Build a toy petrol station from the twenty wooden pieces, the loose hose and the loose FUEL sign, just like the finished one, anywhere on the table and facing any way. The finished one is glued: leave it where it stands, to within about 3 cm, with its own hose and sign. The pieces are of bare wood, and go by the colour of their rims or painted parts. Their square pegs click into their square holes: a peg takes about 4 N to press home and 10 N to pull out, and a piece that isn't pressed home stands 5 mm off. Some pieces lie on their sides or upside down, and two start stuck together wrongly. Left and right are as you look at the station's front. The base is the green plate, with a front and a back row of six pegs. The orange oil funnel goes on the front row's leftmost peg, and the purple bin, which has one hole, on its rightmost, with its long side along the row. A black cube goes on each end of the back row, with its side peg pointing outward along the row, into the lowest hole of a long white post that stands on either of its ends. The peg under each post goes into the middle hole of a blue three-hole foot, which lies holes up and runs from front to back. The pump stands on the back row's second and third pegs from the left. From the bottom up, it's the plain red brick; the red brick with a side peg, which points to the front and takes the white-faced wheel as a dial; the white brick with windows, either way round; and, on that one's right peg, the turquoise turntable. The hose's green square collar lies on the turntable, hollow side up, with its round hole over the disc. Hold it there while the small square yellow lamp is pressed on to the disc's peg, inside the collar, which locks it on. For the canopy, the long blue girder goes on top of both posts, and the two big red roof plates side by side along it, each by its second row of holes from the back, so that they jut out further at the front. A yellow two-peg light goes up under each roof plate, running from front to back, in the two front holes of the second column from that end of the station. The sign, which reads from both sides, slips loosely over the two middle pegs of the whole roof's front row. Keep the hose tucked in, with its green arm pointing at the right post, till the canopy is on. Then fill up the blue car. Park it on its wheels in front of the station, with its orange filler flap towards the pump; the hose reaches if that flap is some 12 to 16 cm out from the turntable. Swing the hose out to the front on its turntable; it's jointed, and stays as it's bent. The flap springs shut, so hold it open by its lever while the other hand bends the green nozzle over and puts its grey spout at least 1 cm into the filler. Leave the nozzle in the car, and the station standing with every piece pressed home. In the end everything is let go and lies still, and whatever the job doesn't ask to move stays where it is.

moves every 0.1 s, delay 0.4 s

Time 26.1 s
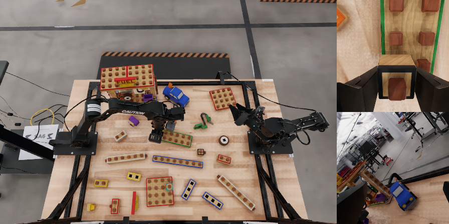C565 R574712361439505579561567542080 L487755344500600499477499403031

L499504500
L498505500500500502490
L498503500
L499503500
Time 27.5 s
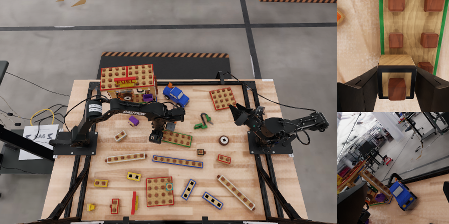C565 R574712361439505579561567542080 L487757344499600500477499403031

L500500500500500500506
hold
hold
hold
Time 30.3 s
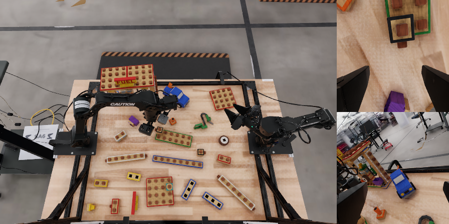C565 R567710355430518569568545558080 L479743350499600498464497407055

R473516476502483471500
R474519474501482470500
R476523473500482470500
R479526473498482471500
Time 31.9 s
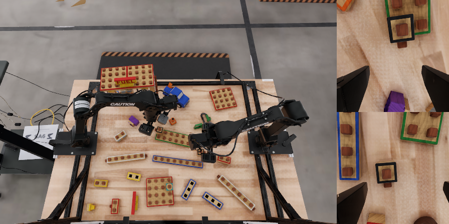C565 R541744319489599507505493600080 L479743350499600498464497407055

R500503498
hold
hold
hold
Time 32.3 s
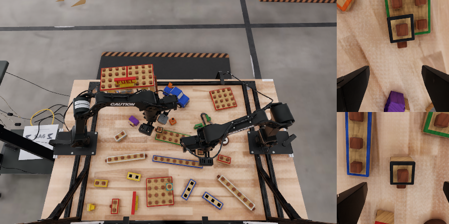C565 R541749316500600501500499600080 L479743350499600498464497407055

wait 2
R498506500500501500468
R498512501500502501468
R497515501500502501479
R497513501
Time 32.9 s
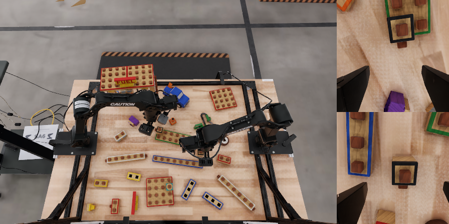C565 R541749315501600500500500600080 L479743350499600498464497407055

R498513501
R500514501
R500513500
R500512500
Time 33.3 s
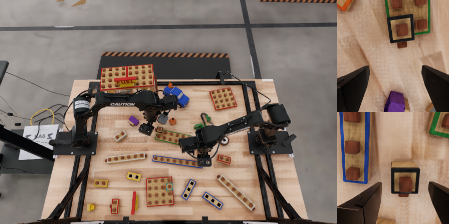C565 R540754315500600500501500600049 L479743350499600498464497407055

R500511500
R501507500500500500470
R500502500500500500470
R500500500500500500481
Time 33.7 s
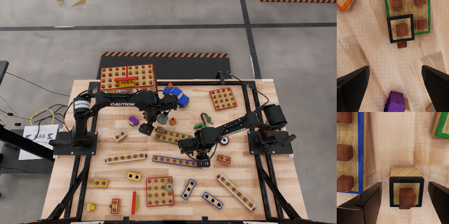C565 R540759316500600500501500600049 L479743350499600498464497407055

R500500500500500500488
R501500500500500500488
R501500500500500500488
R501483500
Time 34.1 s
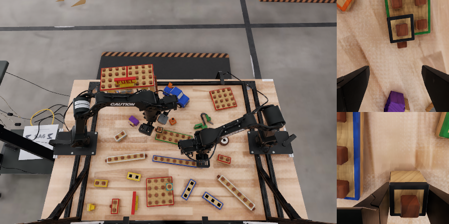C565 R540761316500600500501500600031 L479743350499600498464497407055

R501465500
R500473500
R500491500
hold
hold
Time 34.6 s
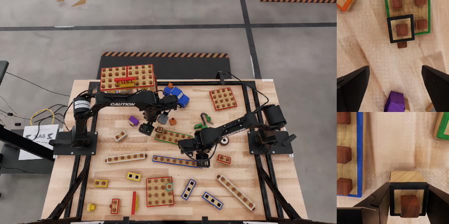C565 R540755316500600500501500600031 L479743350499600498464497407055

hold
L498500500500502501500
L494497503500507501500
L490495506499513501500
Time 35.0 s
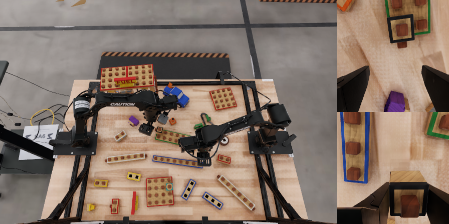C565 R540752316500600500501500600031 L479743350499600498464497407055

L487492509498517501500
L484490510497520501500
L483490509496521501500
L484491508496519501500
L487493506497515500500
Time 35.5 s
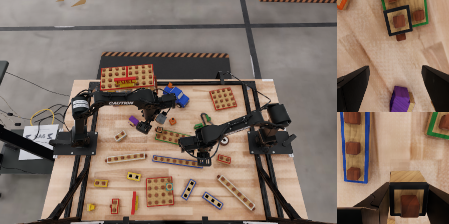C565 R540752316500600500501500600031 L476741351498600497453496412055

L492496504499510500500
L497499502500504500500
hold
hold
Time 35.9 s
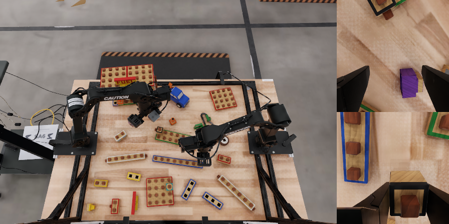C565 R540752316500600500501500600031 L470737355495600492430491430055

hold
hold
R490498511500504500490
R470495537500512500490
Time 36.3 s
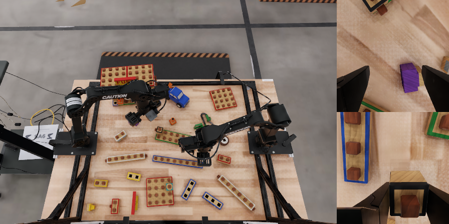C565 R540752316500600500501500600031 L469737355495600492427491432055

R457493561500519500490
R466494556500516500490
R486497528500507500490
R498499505
R500500499
hold
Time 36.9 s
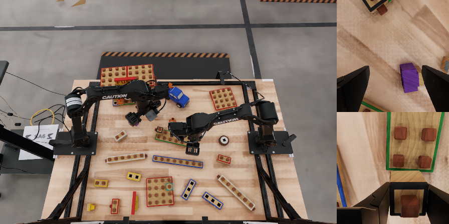C565 R527751334500600500522500598031 L469737355495600492427491432055

hold
hold
hold
hold
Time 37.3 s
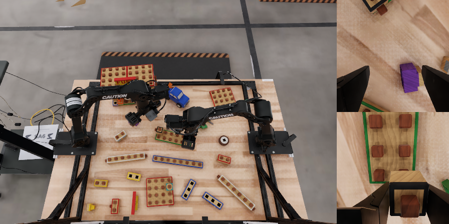C565 R527751335500600500522500597031 L469737355495600492427491432055

R500504500
R499507500
R500506501
R501505500
R501505500
R500506500
R500506500
R501506500
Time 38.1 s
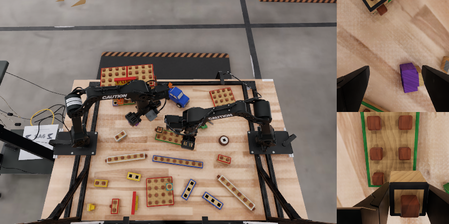C565 R526752335500600500522500597031 L469737355495600492427491432055

R501506500
R501506500
R501504500
R501503500
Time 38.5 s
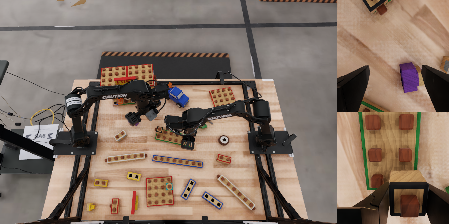C565 R526754335500600500522500598031 L469737355495600492427491432055

R501504500
R502504501
R502505500
R502505500
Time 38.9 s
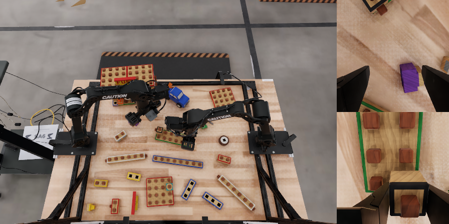C565 R527756335500600500522500598031 L469737355495600492427491432055

R502504500
R502503500500501498490
R502504500
R502503500
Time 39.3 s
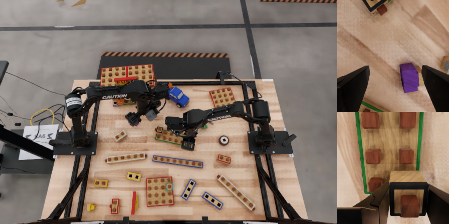C565 R527757335499600500522500597031 L469737355495600492427491432055

R502503500
R500500500
R499497500500500501490
R499498501
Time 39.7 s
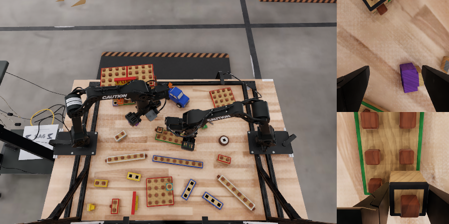C565 R527757335500600500522500597031 L469737355495600492427491432055

hold
hold
hold
hold
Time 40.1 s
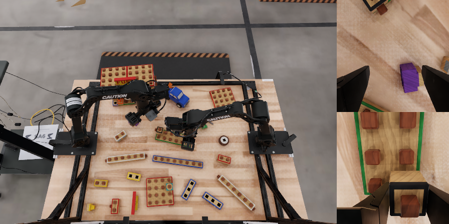C565 R527757335500600500522500597031 L469737355495600492427491432055

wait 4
R500500500500500500514
R500500500500500500507
hold
hold
hold
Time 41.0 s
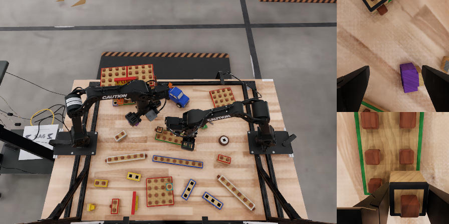C565 R526757335500600500522500597032 L469737355495600492427491432055

hold
hold
R501486500
R500472500
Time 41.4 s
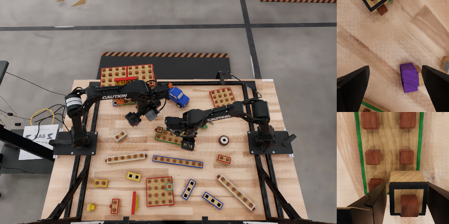C565 R526757335500600500522500597038 L469737355495600492427491432055

R509472499500498504519
R520479499501495506519
R514491499501496504512
R504497500
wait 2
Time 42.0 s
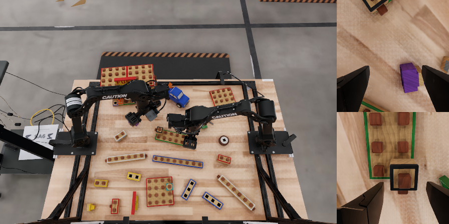C565 R529748335497600500521500598050 L469737355495600492427491432055

R498494498500499503500
R495479490501494509500
R491458481502487516500
R491440473503482522500
R496430468503479526500
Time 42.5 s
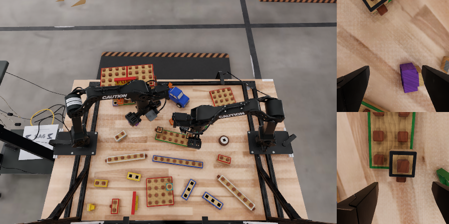C565 R531746334493600501518501598056 L469737355495600492427491432055

R503428467503479527500
R508434470503481525500
R511446477502485520500
R509466486501490513500
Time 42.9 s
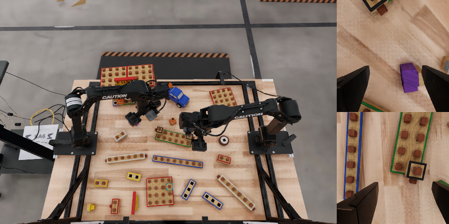C565 R528728326470595499500501600056 L469737355495600492427491432055

R505486494501496505500
R502499498
hold
hold
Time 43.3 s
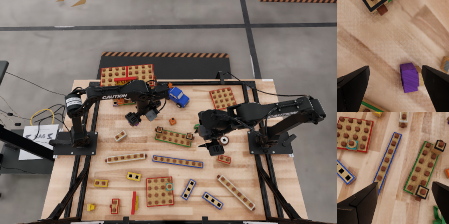C565 R531703316442581490476494597056 L469737355495600492427491432055

hold
hold
hold
L503500500
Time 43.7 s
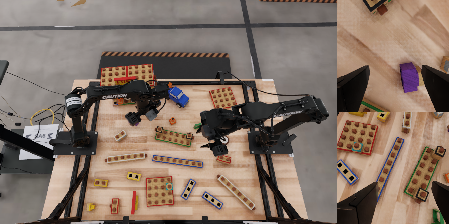C565 R531702315441580490474493596056 L469737355495600492427491432055

L512500503500502499500
L524501505501505499500
L534503506502506499500
L541506507503508498500
L545509506503509498500
L546512505502509498500
L544514504502509498500
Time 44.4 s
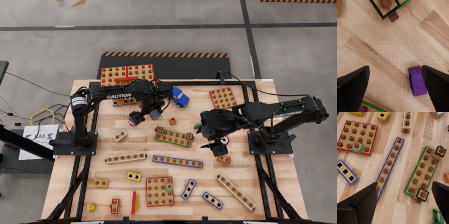C565 R531703315441580490474493596056 L476737357496600493425492435055

L539515502502509498500
L531515501503507498500
L523512500502505499500
L514508500501503499500
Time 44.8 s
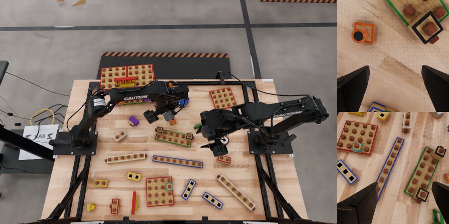C565 R531703315441580490474493596056 L493741359498600497417496444055

L505503499
hold
hold
hold
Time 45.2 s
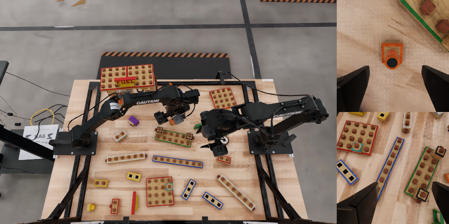C565 R531703315441580490474493596056 L505747359500600500412500452055

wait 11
L501506501500500500492
L501513500500501500492
L500515500500500500495
L500516499
L500514499
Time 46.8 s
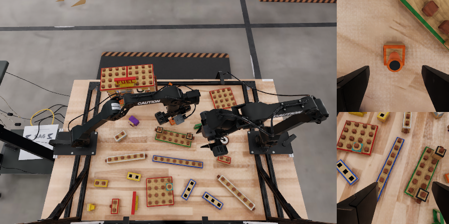C565 R531703315441580490474493596056 L505748359500600500412500453053

L500514500
L500515500
L499517500
L500516500
